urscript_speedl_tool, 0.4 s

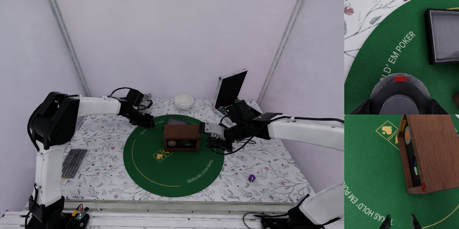R 154 533 438, -60 76 27, 16 -21 96, 23. L -131 597 624, 37 83 41, 88 -18 -44, 67. Camera 655, 0 65 76, 100 0 0

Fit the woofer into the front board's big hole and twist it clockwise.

speedl(in_tool([0.076, -0.073, 0.003, -0.19, 0.29, 0.18]), a=5) # right
rq_move(194) # right
speedl(in_tool([-0.051, 0.051, -0.048, -0.33, 0.06, -0.26]), a=5) # left
rq_move(105) # left
